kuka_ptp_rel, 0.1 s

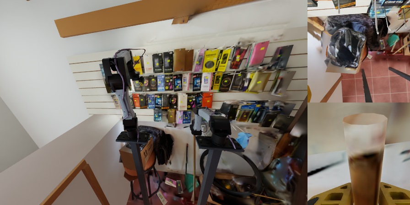R joints 0 192 95 76 15 0, 525 -290 -17, 90 -25 -35, -24 -97 9, 22. L joints 12 78 97 -83 7 12, 279 288 555, 45 -3 -89, -3 -100 1, 94. Camera -416 12 672, 91 18 -36, 16 -98 -7

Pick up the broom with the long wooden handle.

R: PTP_REL {A1 0.02, A2 -1.15, A3 -3.03, A4 1.01, A5 0.00, A6 0.41}
R: GRIP(16.9)
